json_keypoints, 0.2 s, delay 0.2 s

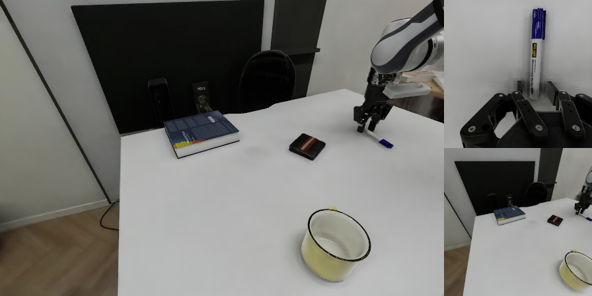R 658 -185 15, -10 2 -100, 16 99 1, 45. Camera 239 541 410, 77 -27 -58, -36 -93 -4
{"arm": {"points": [669.5, -187.9, 134.2, 653.0, -217.2, 14.5, 663.3, -153.3, 15.0]}}

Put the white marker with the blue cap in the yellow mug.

{"arm": {"points": [670.7, -186.3, 133.2, 658.4, -194.9, 13.7, 661.5, -175.1, 13.7]}}
